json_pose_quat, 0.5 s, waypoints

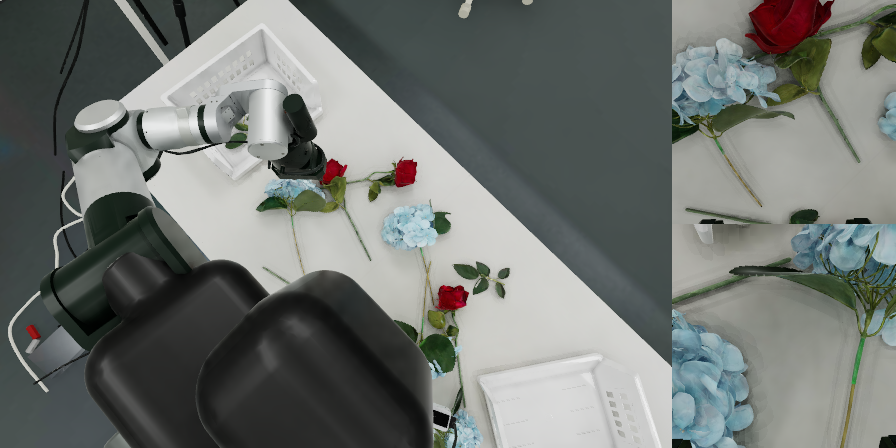R 116 -281 122, 26 -45 -86, -87 -50 0, 82. L 288 257 244, 7 -20 -98, 64 -74 20, 50. Camera 153 20 1056, 13 13 -98, 72 -69 0
{"right": {"position": [0.116, -0.281, 0.122], "rotation": [0.134, 0.834, -0.482, 0.231], "gripper": 0.082}, "left": {"position": [0.288, 0.257, 0.244], "rotation": [0.105, 0.933, 0.343, 0.000], "gripper": 0.050}}

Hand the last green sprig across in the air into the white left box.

{"right": {"position": [0.317, -0.247, 0.123], "rotation": [0.097, 0.901, -0.328, 0.268], "gripper": 0.083}, "left": {"position": [0.397, 0.186, 0.299], "rotation": [0.271, 0.948, 0.156, -0.059]}}
